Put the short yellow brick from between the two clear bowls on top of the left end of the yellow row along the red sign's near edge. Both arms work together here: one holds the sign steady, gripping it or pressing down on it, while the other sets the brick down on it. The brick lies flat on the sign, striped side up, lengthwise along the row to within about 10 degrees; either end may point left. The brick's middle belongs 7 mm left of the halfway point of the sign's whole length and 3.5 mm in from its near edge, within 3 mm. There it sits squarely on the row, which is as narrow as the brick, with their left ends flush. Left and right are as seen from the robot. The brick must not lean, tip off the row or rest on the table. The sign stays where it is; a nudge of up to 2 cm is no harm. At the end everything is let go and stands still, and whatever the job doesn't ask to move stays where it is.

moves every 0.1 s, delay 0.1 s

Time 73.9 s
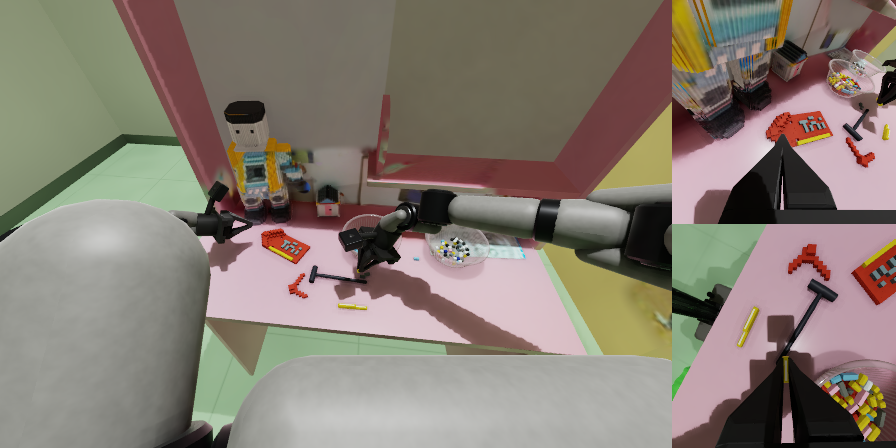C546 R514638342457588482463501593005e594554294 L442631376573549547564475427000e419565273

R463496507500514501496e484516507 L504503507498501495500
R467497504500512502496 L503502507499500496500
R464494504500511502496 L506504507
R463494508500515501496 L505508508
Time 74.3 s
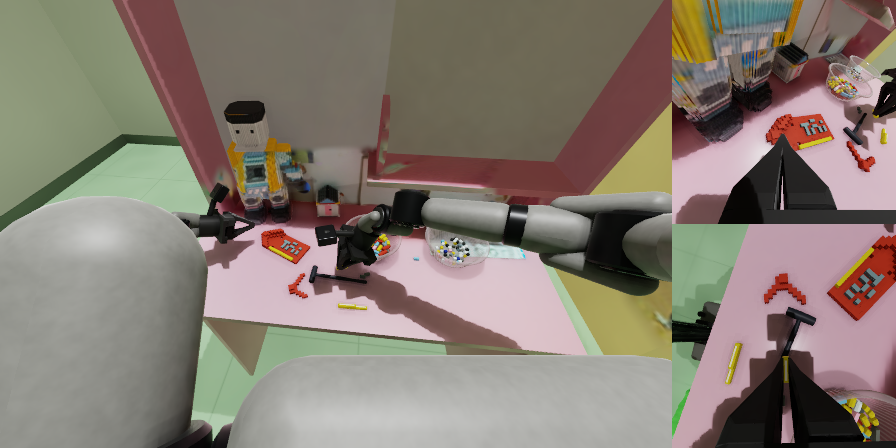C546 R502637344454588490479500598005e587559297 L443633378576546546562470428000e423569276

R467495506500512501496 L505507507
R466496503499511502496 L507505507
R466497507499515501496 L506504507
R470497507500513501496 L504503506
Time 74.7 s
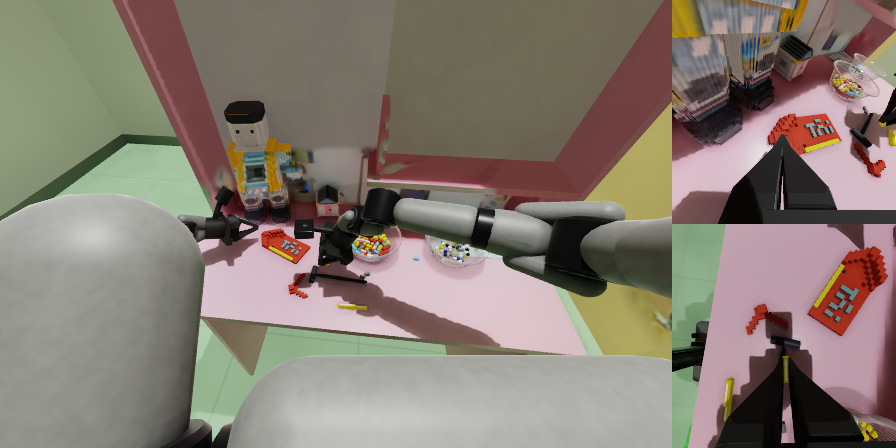C546 R490637348453588499498500600005e579565299 L444637380576546546562469428000e426571279

R464495502500511502496 L505503504
R465496506499515501496 L505503504
R470497505499512501496 L504502504
R465495502499512501496 L505502504
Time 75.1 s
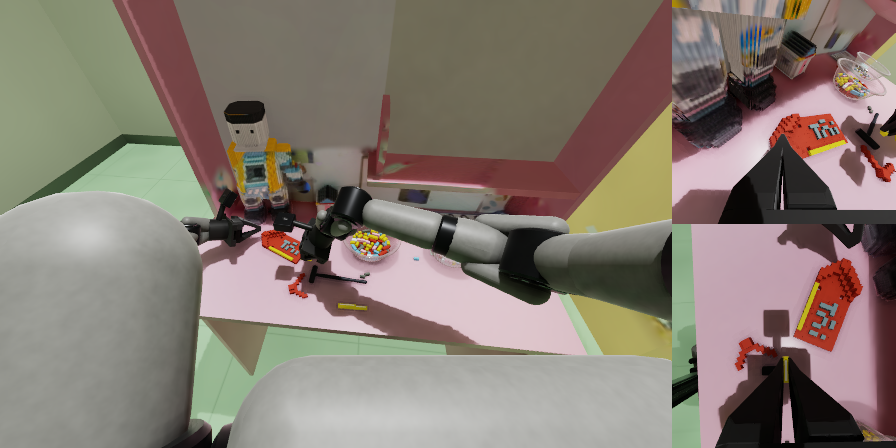C546 R478636351453588509517499599005e567572300 L446640381576546546562469428000e429573281

R465496506500516500496 L504502504
R470496502499511501496 L503501503
R472497501499510502496 L504501502
R478500510500515500496 L504502503
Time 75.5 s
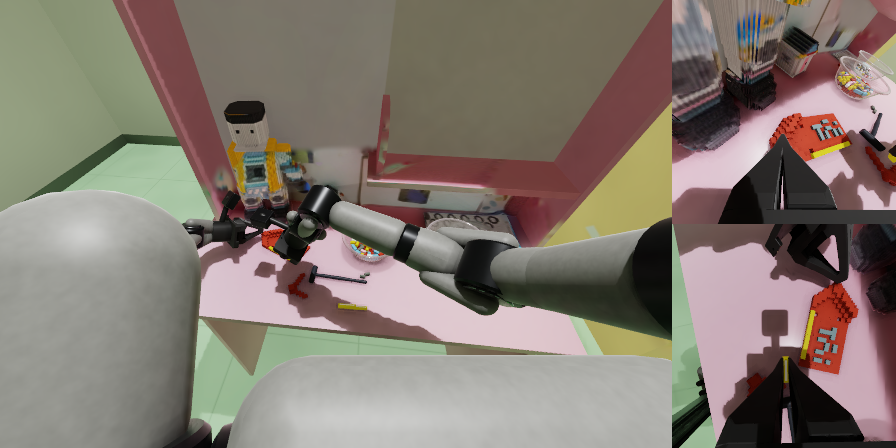C546 R466636353455588516533500594005e553577299 L447642382576546546562469428000e431574283

R479507513500513500496 L503502503
R478507512500507501496 L503500503
R484505515500504501496 L503498503
R488503514501503501496 L502497503
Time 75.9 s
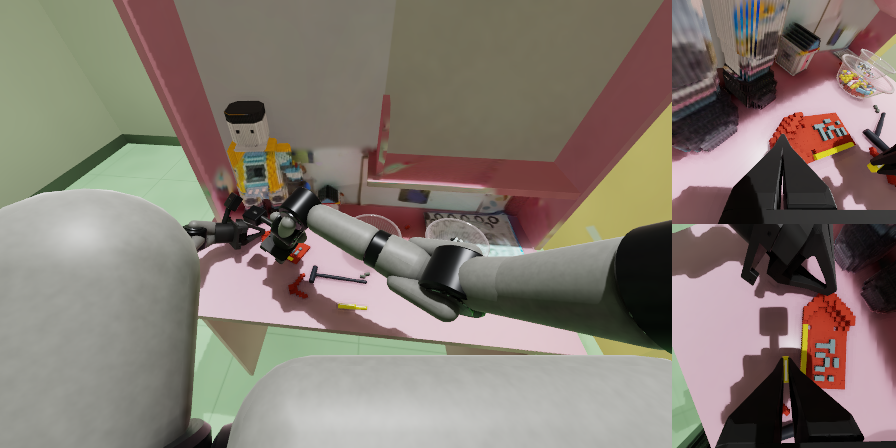C546 R459640358458588522547500588005e542578298 L447644382576546546562469428000e432575284

R489500510501502501496 L502498502
R491499508501503501496 L501499502
R493500507 L501499502
R495501507500502500496 L502498502
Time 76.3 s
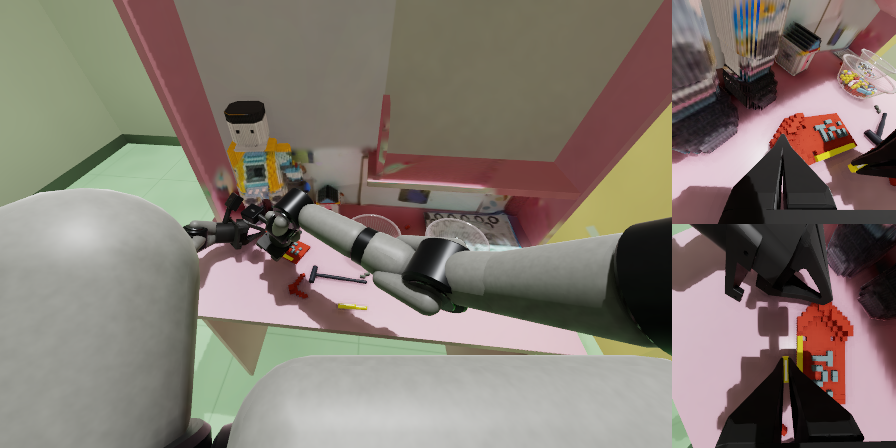C546 R456642361459588524551500586005e536576298 L448644382576546546562469428000e433575284

R496501507500502500496 L502497502
R494498507501502501496 L501497502
R494497507501502501496 L501498502
R496497506 L501498501
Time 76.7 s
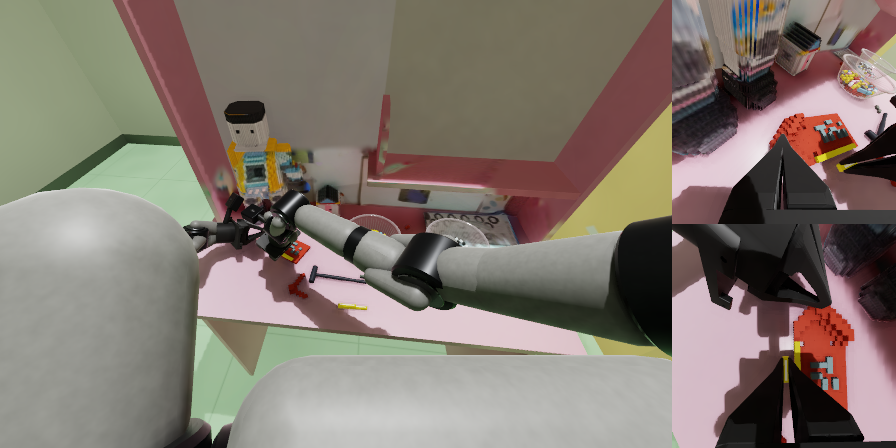C546 R455644363460588525553501585005e532574299 L448644383576546546562470428000e433575285

R498497504
R498496503
R498496502
R499496502
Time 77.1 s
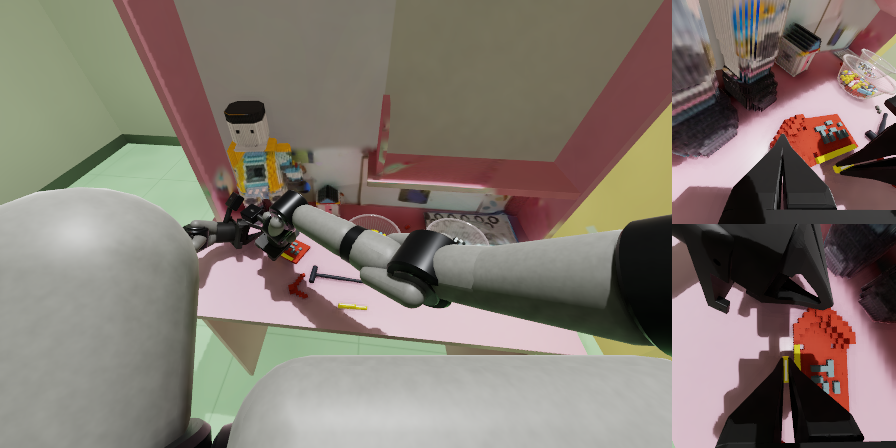C546 R455645364460588525554501584005e531573299 L448644383576546546562470427000e433575285

R499495503
R499495503
R499496502
R499497502
R500497501
R500498501
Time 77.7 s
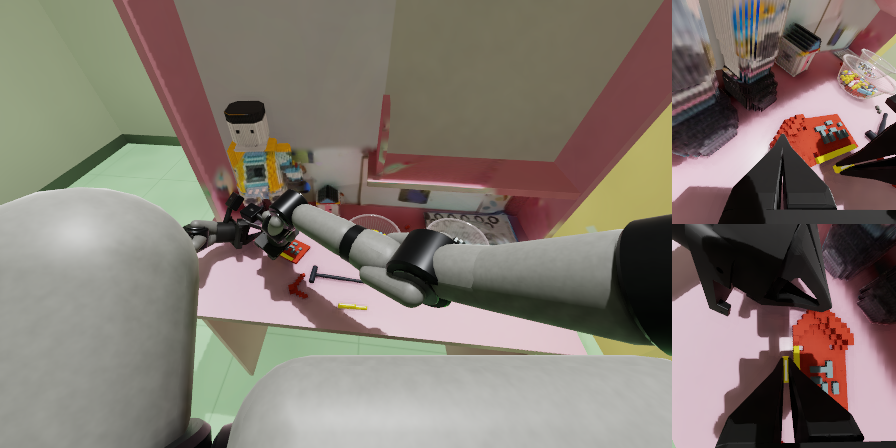C546 R454644364460588525554501584005e531572299 L448644383576546546562470427000e433575285

hold
hold
hold
L500502500
L500503500
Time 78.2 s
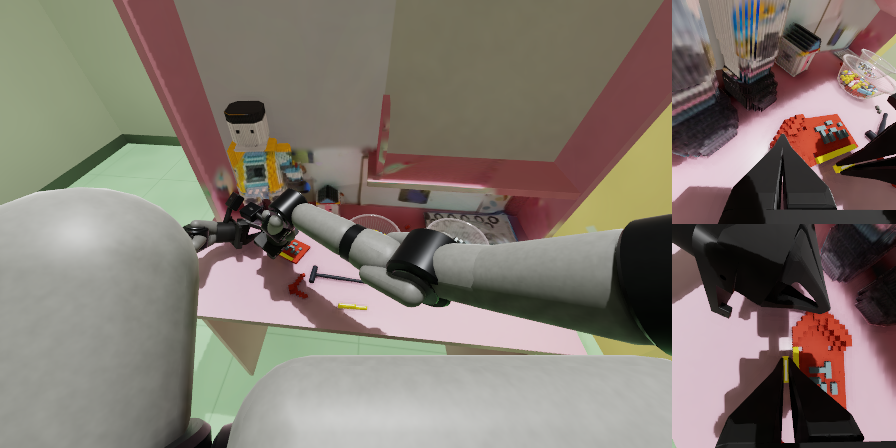C546 R454644364459588526554500584005e531572299 L448644383576546546562470427000e433575285

L501504500
L501502502
L501502502
L501501502
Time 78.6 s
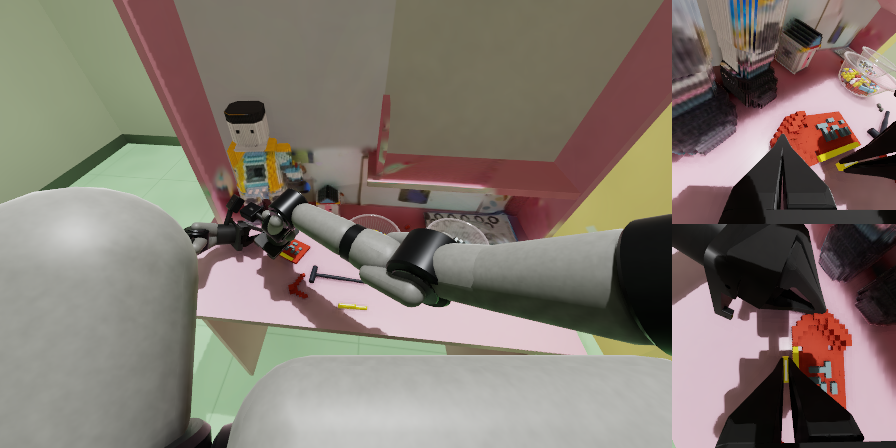C546 R454644364460588526554500584005e531572299 L448646383576546546562470427000e435576286

L501503501
L501504500
L501505500
L501506499
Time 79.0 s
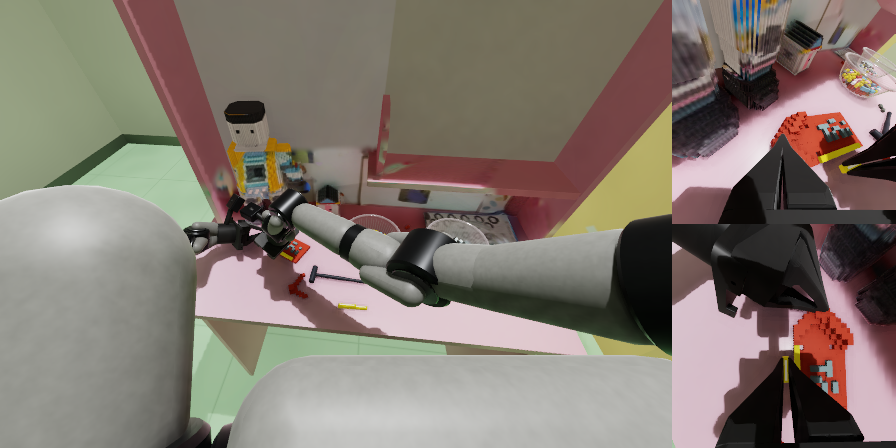C546 R454644364460588526554500584005e531572299 L448646383576545546562471427000e436576287

L500500500500500500500
L500500500
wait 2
L500503499
L500505499
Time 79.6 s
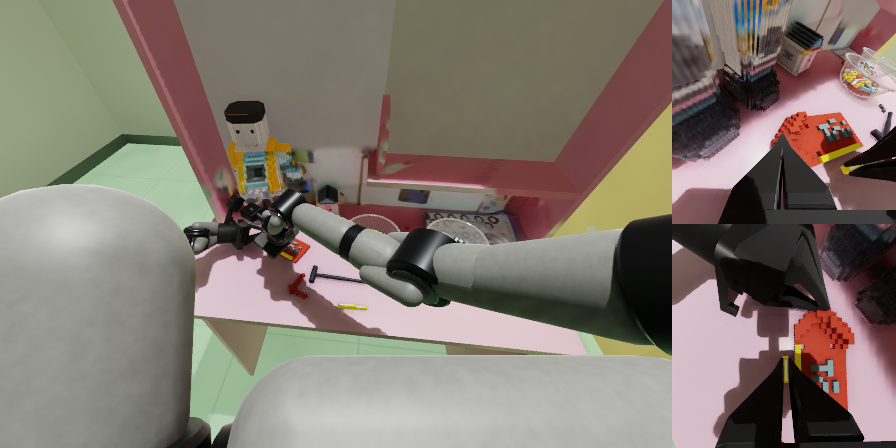C546 R454644364460588526554500584005e531572299 L448646384577545546561471426000e437576288

L500504500
L501504499
L501504498
L501504498
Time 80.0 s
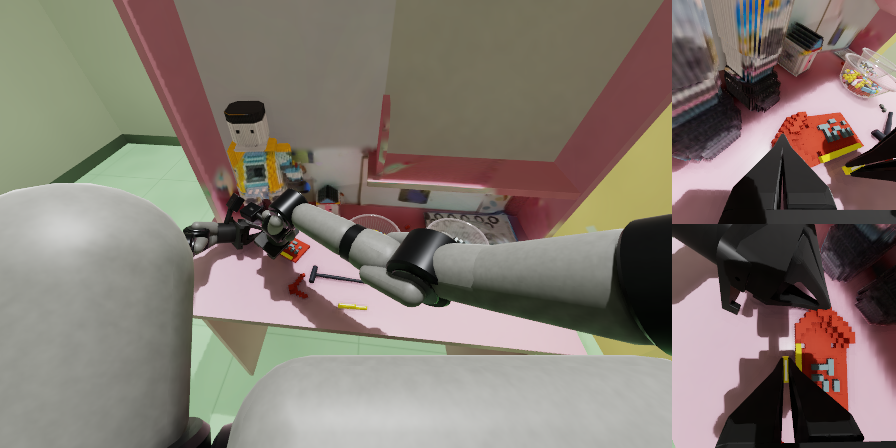C546 R454644364460588526554500584005e530572299 L448646384577544546561471426000e438576289

L501504498
L501504498
L501504498
L501503498
R500500503 L501503498
R499501506 L500503498
R497499507 L500503498
R494496503 L500503498
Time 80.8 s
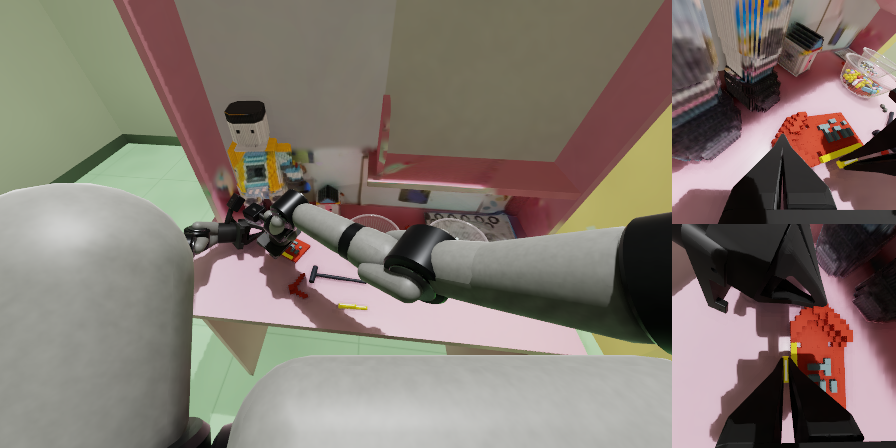C546 R456646366461588526555500584005e529570299 L448646385577544547561472426000e438576289

R494496503 L500503497
R496499505 L500503497
R496500506 L500503498
R494497503 L500503498
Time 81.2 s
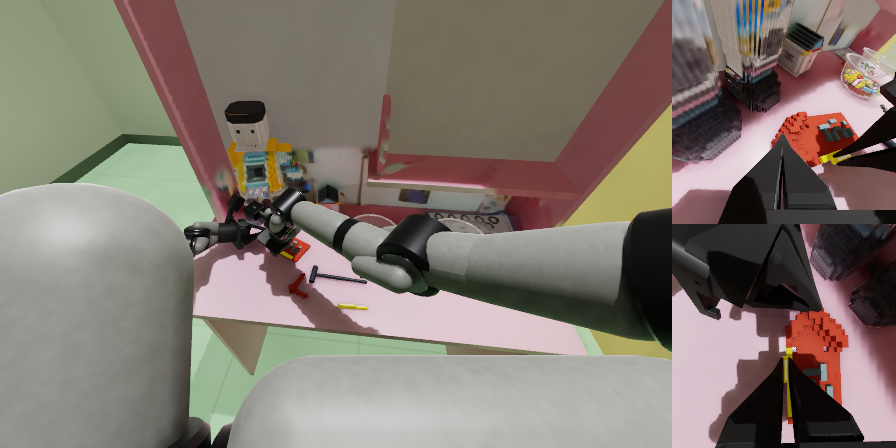C546 R455646368461588526555499583005e526567300 L448646385577544547561472426000e438576289

R492496502 L500503497
R493497504 L500503497
R495500501 L500503497
R493502495 L499503497
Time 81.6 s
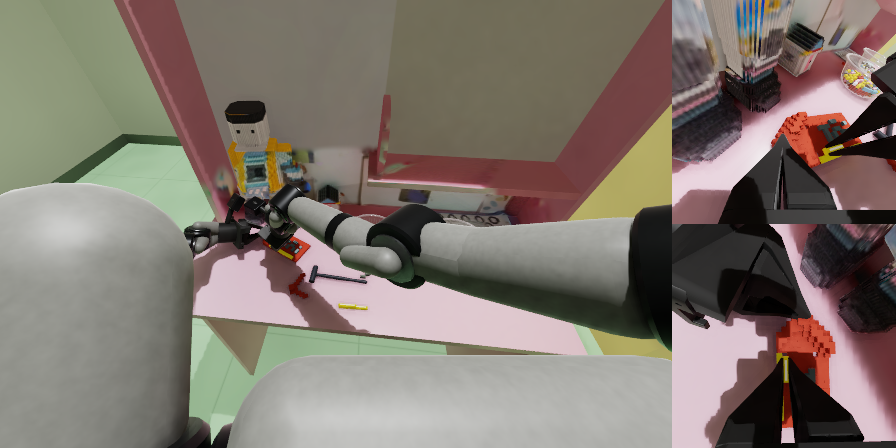C546 R455645372461588528555498584005e523564301 L448646385577544547561472426000e438576289

R495504494e500510496 L499503497
R497503496e500511496 L499503497
R497503496 L499503497
R499504496 L499503497
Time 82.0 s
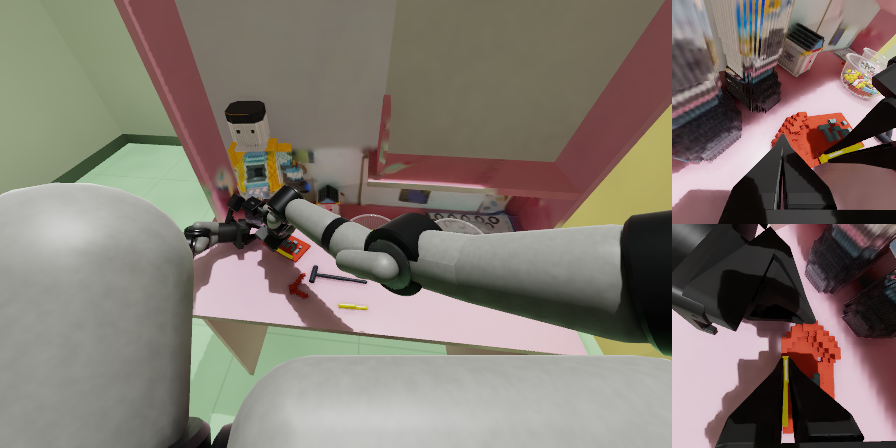C546 R454645371460587527554499584005e523566300 L448646385577544547561472426000e438576289

R498503496 L499503497
R497503496 L499503497
R497503496 L499503497
R497503496 L499503497
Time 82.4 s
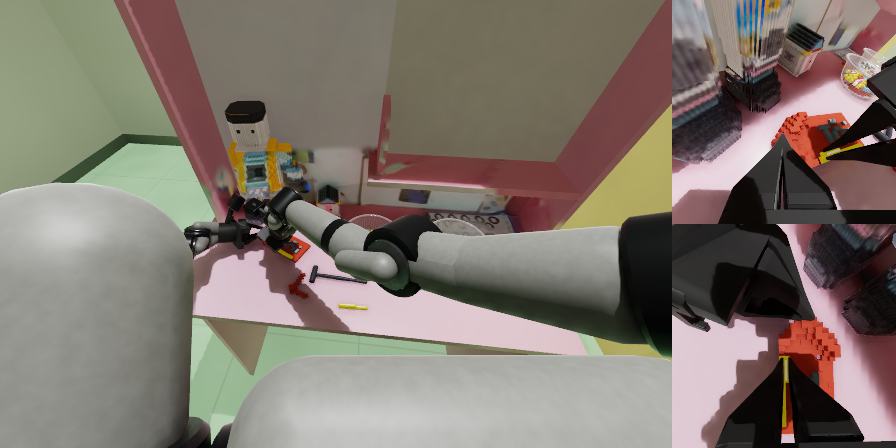C546 R454646372461588527555498584005e522566299 L448646385577544547561472426000e438576289

R496502495e499507496 L499503497
R496502496e499507496 L499503497
R497503496 L499503497
R499503496 L499503497
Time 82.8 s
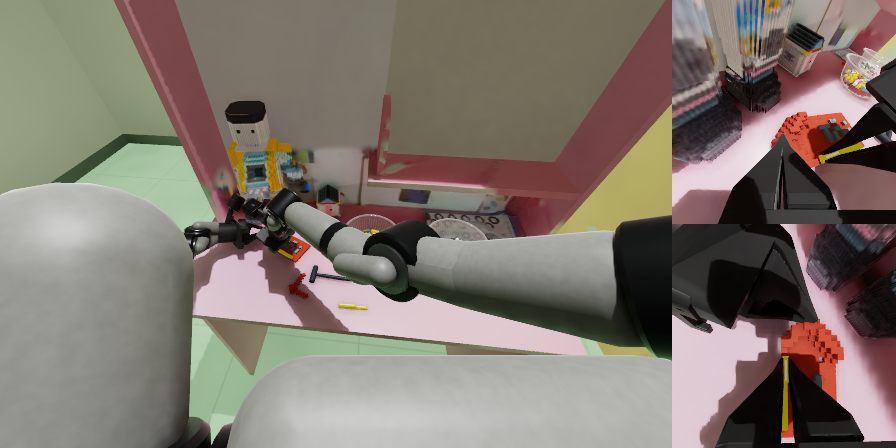C546 R454647371460588527554498584005e522568299 L448646385577544547561472426000e438576289

R500500500500500500496 L499503497
L499503497
L499503497
R498500498 L499503497
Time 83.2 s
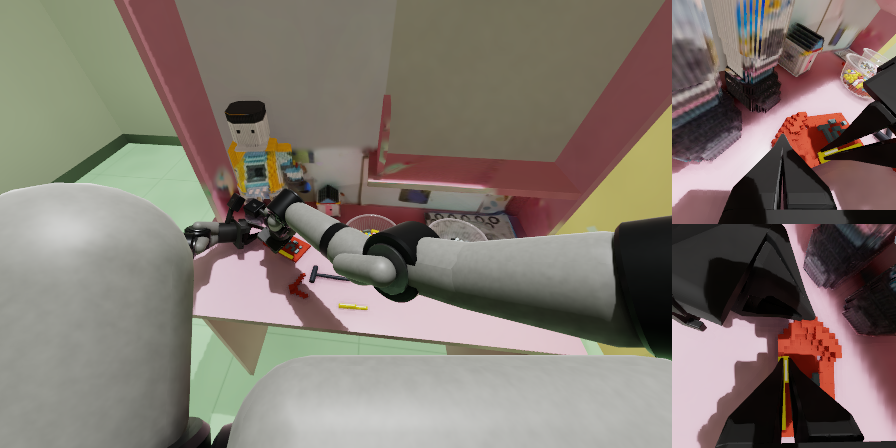C546 R455647372461588528555498584005e522568299 L448646385577544547561472426000e438576289

R499500498 L499503497
R499501498 L499503497
L499503497
L499503497
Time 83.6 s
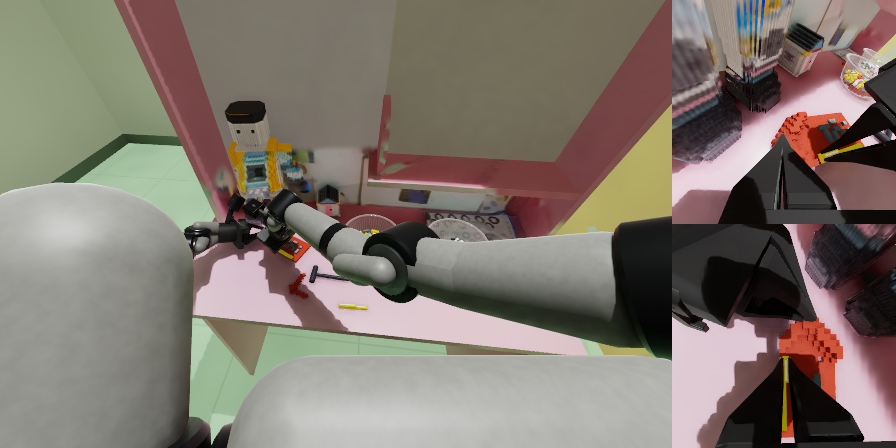C546 R454647372461588528554498584005e522568298 L448646385577544547561472426000e438576289

L499503497
L499503497
R499499498 L499503497
R498498497 L499503497
R498498496 L499503497
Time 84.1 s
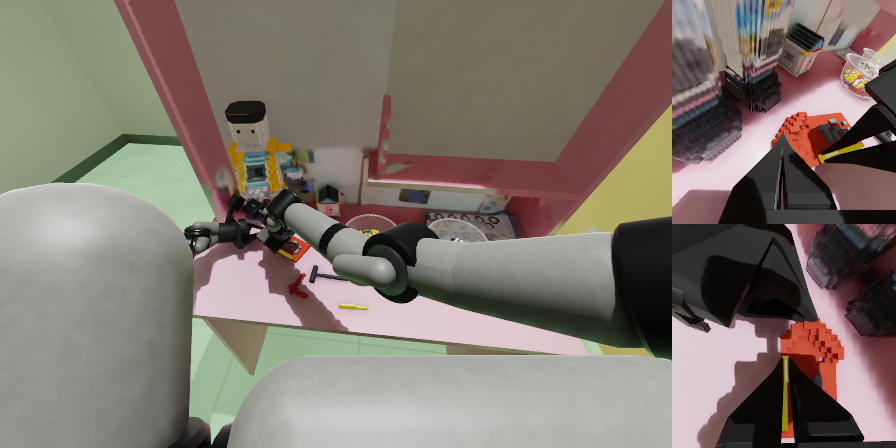C546 R453647371460588527554498584005e522568298 L448646385577544547561472426000e438576289

R500499498 L499503497
L499503497
R502501501 L499503497
R502500502 L499503497
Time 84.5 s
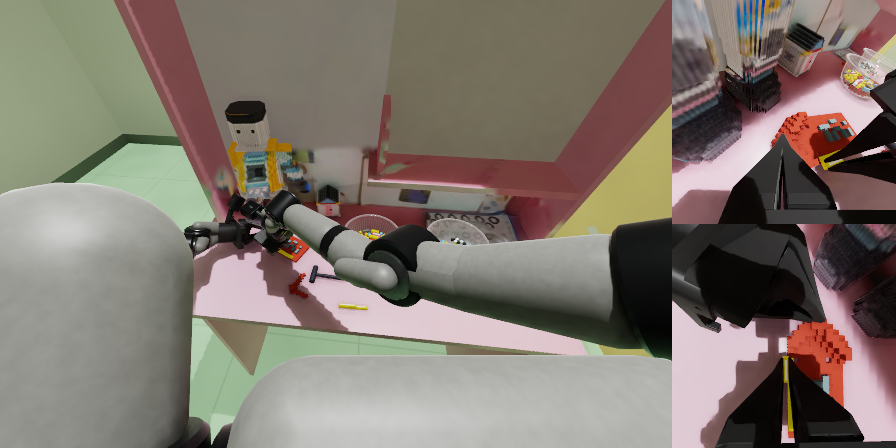C546 R453647370460588527554499584005e522569298 L448646385577544547561472426000e438576289

R502499501 L499503497
R502500501 L499503497
R502499502 L499503497
R501499501 L499503497
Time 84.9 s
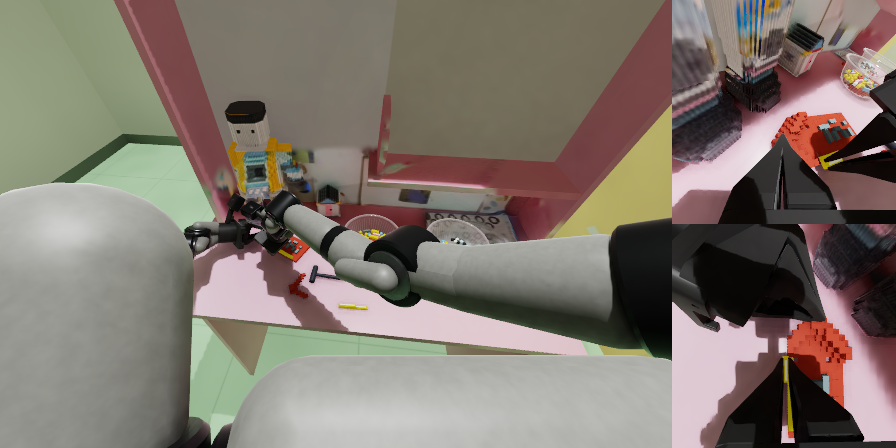C546 R453647370460588527554499584005e523569298 L448646385577544547561472426000e438576289

R501499501 L499503497
R500499501 L499503497
R500499501 L499503497
L499503497
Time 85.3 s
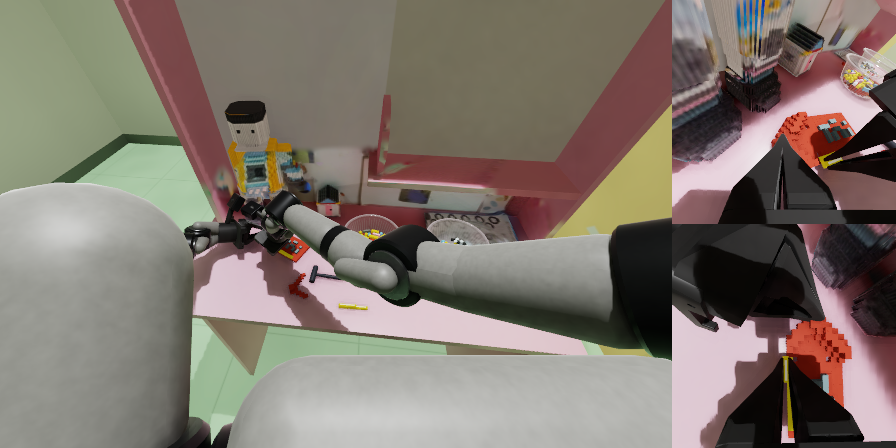C546 R453647370460588527554499584005e522569298 L448646385577544547561472426000e438576289

L499503497
L499503497
R501499500 L499503497
R501498500 L499503497
R502498501 L499503497
